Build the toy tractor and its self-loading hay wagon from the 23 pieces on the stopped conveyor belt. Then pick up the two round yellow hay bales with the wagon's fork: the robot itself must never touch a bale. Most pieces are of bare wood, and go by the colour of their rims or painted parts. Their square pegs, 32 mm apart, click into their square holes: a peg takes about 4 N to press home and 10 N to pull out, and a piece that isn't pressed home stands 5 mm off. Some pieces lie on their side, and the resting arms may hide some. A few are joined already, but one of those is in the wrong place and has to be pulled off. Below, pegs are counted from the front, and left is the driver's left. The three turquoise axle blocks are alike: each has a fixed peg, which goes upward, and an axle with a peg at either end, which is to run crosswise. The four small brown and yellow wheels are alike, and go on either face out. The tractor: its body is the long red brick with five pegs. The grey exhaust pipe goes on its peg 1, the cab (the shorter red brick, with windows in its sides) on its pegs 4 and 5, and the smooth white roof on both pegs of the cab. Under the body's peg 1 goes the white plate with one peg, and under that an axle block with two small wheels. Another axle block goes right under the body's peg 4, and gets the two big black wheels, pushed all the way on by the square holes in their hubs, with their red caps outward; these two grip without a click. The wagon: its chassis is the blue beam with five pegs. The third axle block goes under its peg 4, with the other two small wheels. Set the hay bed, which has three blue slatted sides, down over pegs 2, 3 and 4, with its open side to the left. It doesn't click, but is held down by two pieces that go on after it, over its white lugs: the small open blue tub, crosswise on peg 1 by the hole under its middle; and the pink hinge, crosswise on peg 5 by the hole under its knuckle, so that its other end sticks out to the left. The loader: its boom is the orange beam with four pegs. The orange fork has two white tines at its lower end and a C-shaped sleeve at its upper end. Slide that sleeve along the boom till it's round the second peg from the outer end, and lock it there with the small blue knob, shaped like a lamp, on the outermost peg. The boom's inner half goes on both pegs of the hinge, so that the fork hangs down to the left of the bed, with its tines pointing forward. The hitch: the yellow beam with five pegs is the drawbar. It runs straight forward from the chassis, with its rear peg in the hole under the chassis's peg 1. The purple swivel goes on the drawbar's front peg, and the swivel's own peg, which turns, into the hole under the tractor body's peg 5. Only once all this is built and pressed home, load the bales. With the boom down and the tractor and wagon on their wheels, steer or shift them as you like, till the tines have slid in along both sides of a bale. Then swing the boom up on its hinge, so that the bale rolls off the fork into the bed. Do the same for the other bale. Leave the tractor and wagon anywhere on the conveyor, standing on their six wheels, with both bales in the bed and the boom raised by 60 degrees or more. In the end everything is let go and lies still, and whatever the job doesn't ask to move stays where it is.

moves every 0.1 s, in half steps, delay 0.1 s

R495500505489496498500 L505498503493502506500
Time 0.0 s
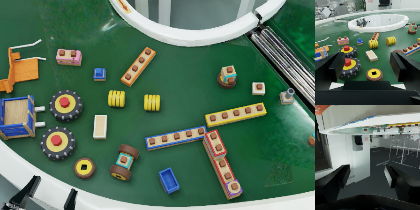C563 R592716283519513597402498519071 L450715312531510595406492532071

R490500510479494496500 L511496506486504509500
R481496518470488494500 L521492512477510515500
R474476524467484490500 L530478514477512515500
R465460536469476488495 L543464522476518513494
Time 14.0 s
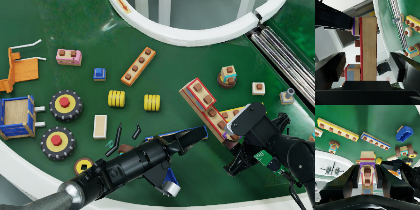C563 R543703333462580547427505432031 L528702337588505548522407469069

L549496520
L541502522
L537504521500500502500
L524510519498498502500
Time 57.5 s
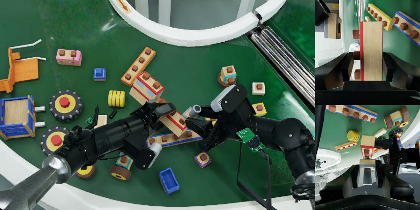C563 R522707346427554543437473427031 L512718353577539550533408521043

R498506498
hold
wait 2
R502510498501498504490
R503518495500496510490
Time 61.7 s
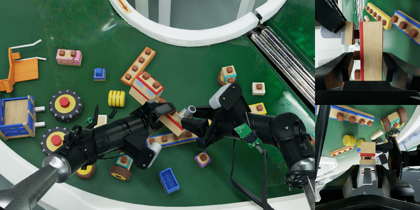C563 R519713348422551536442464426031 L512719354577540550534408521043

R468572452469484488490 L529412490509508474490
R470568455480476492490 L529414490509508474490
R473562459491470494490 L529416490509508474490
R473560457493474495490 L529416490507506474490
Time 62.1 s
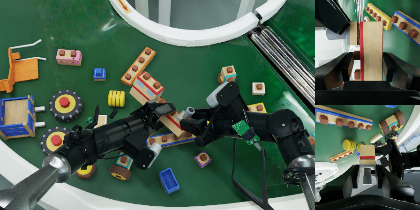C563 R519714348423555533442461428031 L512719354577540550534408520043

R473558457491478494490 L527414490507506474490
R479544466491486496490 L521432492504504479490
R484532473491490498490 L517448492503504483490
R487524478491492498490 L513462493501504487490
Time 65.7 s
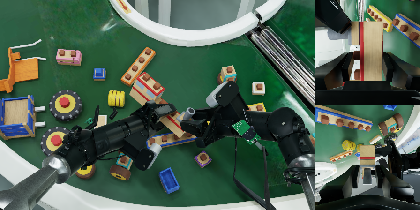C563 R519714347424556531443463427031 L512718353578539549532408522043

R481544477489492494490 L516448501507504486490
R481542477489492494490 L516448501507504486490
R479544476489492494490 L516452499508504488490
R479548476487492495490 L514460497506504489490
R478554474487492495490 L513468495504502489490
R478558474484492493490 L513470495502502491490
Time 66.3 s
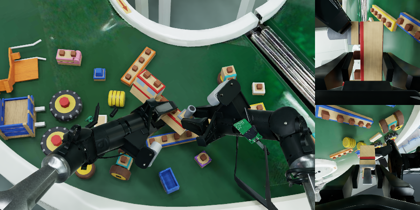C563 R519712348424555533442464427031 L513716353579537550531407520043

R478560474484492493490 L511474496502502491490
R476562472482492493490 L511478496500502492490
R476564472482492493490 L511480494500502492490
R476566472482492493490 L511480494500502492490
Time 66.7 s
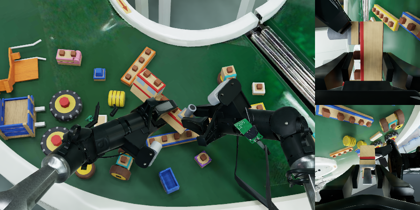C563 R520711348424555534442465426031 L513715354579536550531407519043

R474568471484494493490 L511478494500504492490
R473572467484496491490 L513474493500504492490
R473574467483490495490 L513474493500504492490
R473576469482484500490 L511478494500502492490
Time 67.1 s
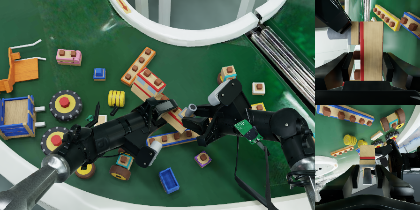C563 R520710348424555535441466426031 L513714354579535550530406518043

R479566476482486500490 L505494495497502496490
R482558481484490499490 L503508493496500501490
R485552485484494499490 L499516494
R485548489485496499490 L497522495495500505490
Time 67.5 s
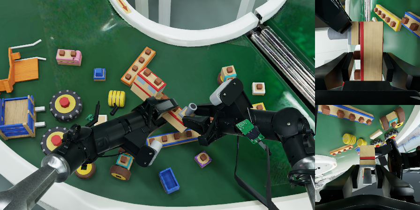C563 R520710348423553535443466426031 L513713354579535550530406518043

R487546488485496499490 L497524495495500505490
R488544492485498499490 L495530495493498507490
R491538494488498500490 L493536495494498509490
R493534497488500500490 L491540496494498509490
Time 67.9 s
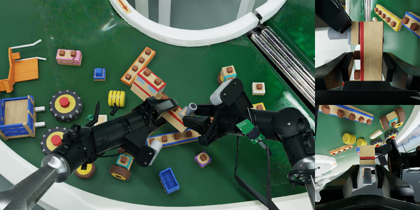C563 R520709348423553535443466425031 L513713354579535550530406518043

R496530501490500500490 L489546496492498512490
R494530501490502500490 L487548497493498514490
R494530499490500500490 L487546497492498512490
R492532500490500500490 L487546497492498512490
R492532500490500500490 L487546497495498513490
R492530500490500500490 L487546497495498513490
R492532500490500500490 L487546497495498513490
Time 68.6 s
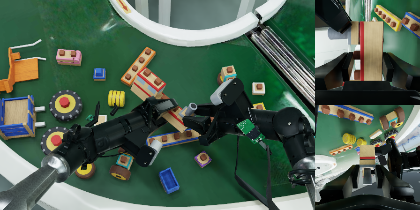C563 R520710348422553535443465425031 L513713354579535550530406518043

R494528499492502500490 L489544496494498511490
R496526501492502500490 L489538498496498511490
R498520500494502499490 L492532500498500511490
R500512502 L494524499500500508490
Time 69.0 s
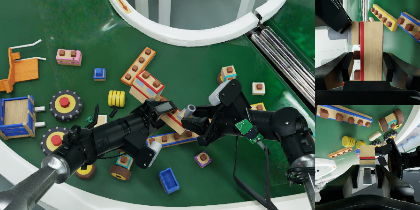C563 R519712348422554532444463426031 L512716353578537550531407521043

R502506502 L496518501499500506490
L496512501
L496510501
L496510501
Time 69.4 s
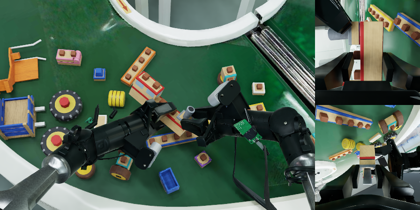C563 R519713348422554532444462427031 L512717353578538550532408522043

L496508503
L496508503
L498506502
L496506503
L498504502
L498504502
L498504502
L498504502
R498496500
R498496500
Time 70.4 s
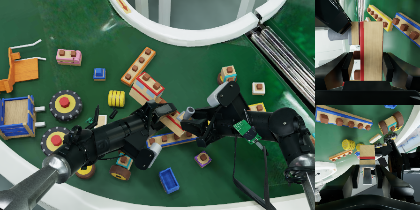C563 R519714348422555532443462427031 L512718353578539549533408521043

R500496500
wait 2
R498496500
R500496500500500502522
R500496500500500502522
R500496500502500500518
R503496504 L495504503496496499490
R503494504 L493504504495496497490
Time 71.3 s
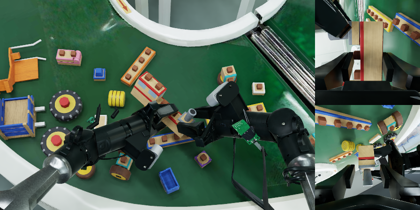C563 R518714348422555531443460429052 L513718353578539549535408518043

R502496502 L493504504495496497490
R502496502 L493504504
R502496502 L494502501
R502496502 L496502501
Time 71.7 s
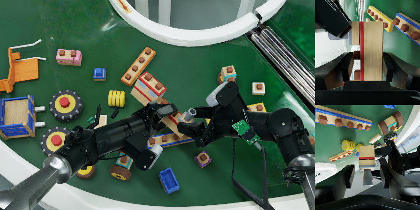C563 R518714348422555532443461428052 L513718353578539549534408519043

R502496502
R502496502
R502496502
R502496502
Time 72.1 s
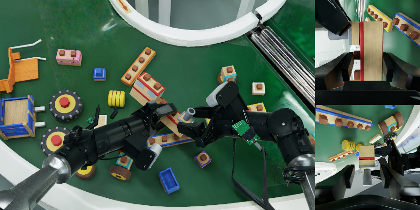C563 R519714348422555532443461427052 L512718353578539549533408520043

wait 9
R519488492
R538476484
R539470480504500497500 L502492500
R530472475505498495500 L504484501504502499490
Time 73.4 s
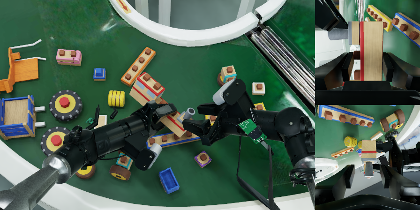C563 R523710348423554534442464427052 L512718353578539549533408521043

R512478477510498490506 L505464505509502496490
R500482482514498487506 L507444507515504495490
R496494489512500489500 L509432506519504494490
R494504493507500493500 L509428506519504494490
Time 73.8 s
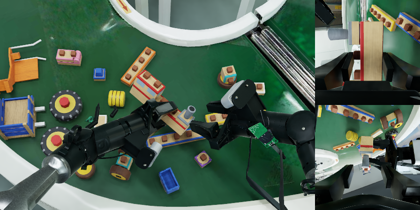C563 R525703345425554538441472424057 L513715353578537550532407519043

R496512499 L507448503516504497490
R498516502 L503466504510502498490
R498518502 L502480502506502499490
R498516502 L502484502
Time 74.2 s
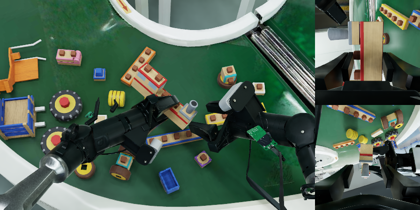C563 R525702344426555539441475423057 L514709354580532551530405514043

R496516503 L502484502
R496516503 L500484502
R498516502 L500486502
R500514502 L500490502
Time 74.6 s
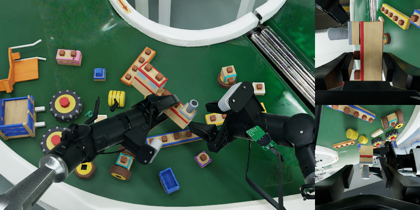C563 R525703344426555539441476423057 L514708354580532551530405512043

R500510502 L500494500
R500508500
R500506500
hold
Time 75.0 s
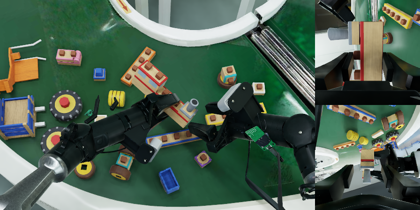C563 R525704345427555539440475424057 L514707354580531551529405511043

hold
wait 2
R481506506
R464514514502498500500
R459516517
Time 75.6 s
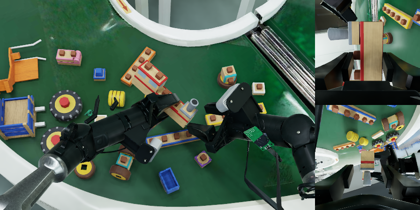C563 R523705345427556539441475423057 L514707354580531551529405511043

R463512520
R479504519
R491500516500504502500
R498492511
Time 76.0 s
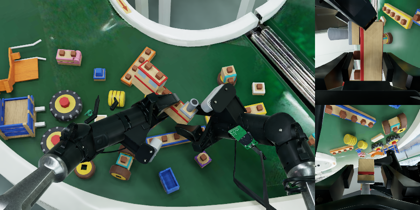C563 R518711347427557537441475423057 L514707354580531551529405511043

R498486509
R497482505503502504460
R499484504503500504460
R499484504502500502460
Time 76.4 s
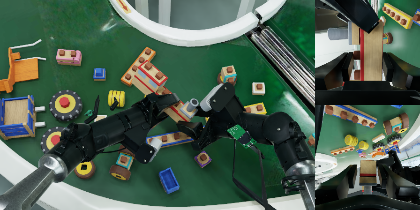C563 R518711347427557538441475424037 L514707354580531551529405511043

R501484504502502502470
R501484504502502502470
R501484504502502502470
R501486504
R501488504
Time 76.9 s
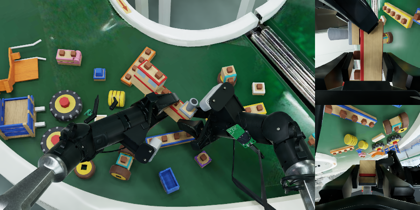C563 R518711348427557538441475423032 L514706355580531551529405511043

R502490502 L500504500
R502492502 L500506500
R502492502 L500506500
R502492502 L500506500
R502494502 L500506500
R502494502 L500504500
R502494502 L500504500
R500494502 L500504500
R500494502 L500504500
R500496502 L500504500
R500496502 L500504500
R500496502 L500504500
L500504500
L500504500
L500504500
L500504500
hold
L500504500
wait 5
L500504500500500502514
L500504500500500502509
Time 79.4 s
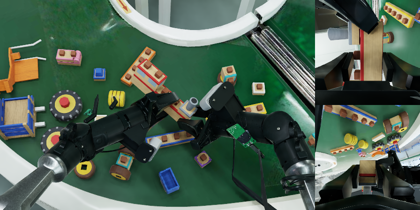C563 R518711348427557538441475424032 L514706355580530551529405511043

L500504500500500500507
R500504498
R500504498
R500504498
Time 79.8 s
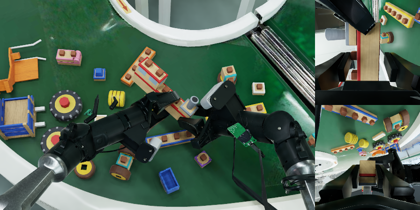C563 R518710348427557539440475424032 L514706355580530552529405511052

R500504498
R500504498
R500504498 L479496488
R500504498 L459492478498498502500
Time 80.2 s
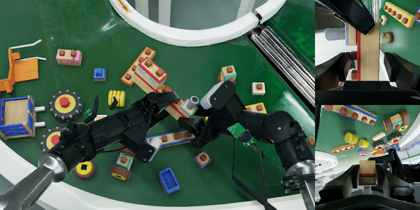C563 R518710348427557539440475424032 L514706355580530552529405511052

R499506496496500499490 L448478466500498500500
R503508495491502498490 L443464463
R507516486478508492490 L467476480
R505526474466508485490 L495486495
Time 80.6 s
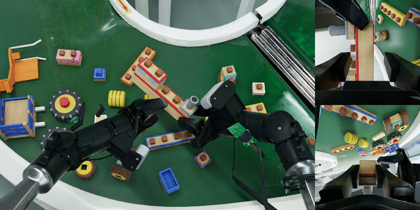C563 R518709348428557539439474425032 L506705350579532552530405512052

R513536465458514476490 L509494504502504498500
R520542457453518471490 L511498506
R537544464454528467490 L511496506
R553540471458538466490 L509488504
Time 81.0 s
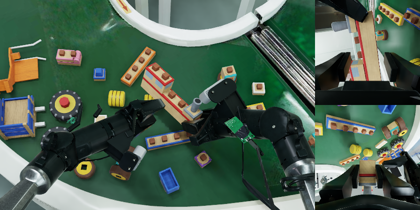C563 R522712345439572533428467439031 L505706349579532552531406512052

R570534482464546465490 L507482505
R578530490470550463490 L507482505
R586526499478554462490 L505482505
R589522504484558462490 L505482505
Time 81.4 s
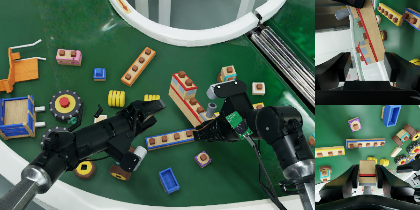C563 R532715342460586530411470466031 L506706350579533551531406512052

R591518514493560465490 L505484503
R595514523499562465490 L503488504
R595514527503562465490 L502494502
R598512529507562464490
